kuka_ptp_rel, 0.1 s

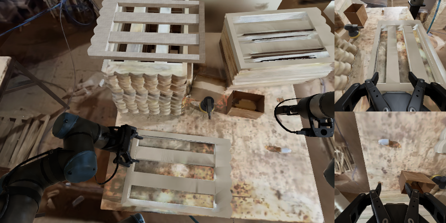R joints -47 -96 -118 -42 78 218, 514 -230 140, 30 2 -96, -5 100 1, 74. L joints -62 -82 -138 -68 61 125, 353 338 83, -3 -58 -81, -100 5 0, 87. Camera 194 203 829, 40 4 -91, 5 -100 -2

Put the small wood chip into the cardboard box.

R: PTP_REL {A1 -4.46, A2 -5.21, A3 2.64, A4 3.46, A5 1.18, A6 -4.40}
R: GRIP(74.6)
